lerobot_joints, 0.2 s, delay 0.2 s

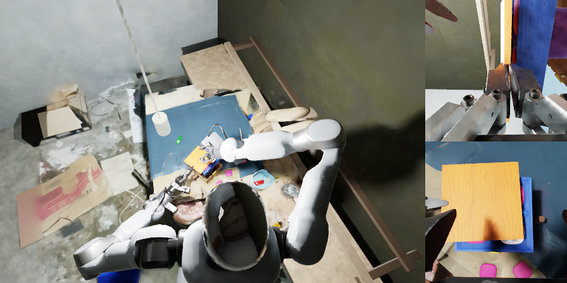R joints 44 67 -92 108 123 -22 32, 486 72 234, 41 36 -84, 72 -69 6, 98. L joints 64 -34 17 -93 55 -6 -42, 438 153 150, 76 -65 5, 3 -4 -100, 6. Camera -86 40 1342, 50 0 -87, -3 -100 -2
{"right_j1.pos": 43.9, "right_j2.pos": 66.9, "right_j3.pos": -91.7, "right_j4.pos": 108.2, "right_j5.pos": 122.9, "right_j6.pos": -22.0, "right_j7.pos": 32.4, "right_grip.pos": 100, "left_j1.pos": 64.5, "left_j2.pos": -34.2, "left_j3.pos": 16.7, "left_j4.pos": -92.7, "left_j5.pos": 55.4, "left_j6.pos": -6.0, "left_j7.pos": -41.7, "left_grip.pos": 6}

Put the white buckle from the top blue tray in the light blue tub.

{"right_j1.pos": 43.9, "right_j2.pos": 66.9, "right_j3.pos": -91.7, "right_j4.pos": 108.2, "right_j5.pos": 122.9, "right_j6.pos": -22.0, "right_j7.pos": 32.4, "right_grip.pos": 100, "left_j1.pos": 66.9, "left_j2.pos": -34.1, "left_j3.pos": 13.3, "left_j4.pos": -94.0, "left_j5.pos": 49.9, "left_j6.pos": 1.4, "left_j7.pos": -40.2, "left_grip.pos": 0}
